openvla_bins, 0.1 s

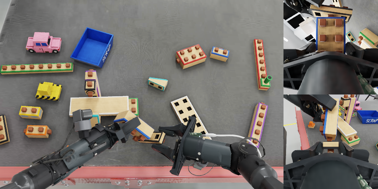R 53 125 752, -85 -12 52, 37 -83 41, 31. L -40 81 739, 74 -41 54, -52 18 84, 63. Camera 840, 3 -46 -88

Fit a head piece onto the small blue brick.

127 129 127 128 128 128 0 128 127 127 128 129 126 66
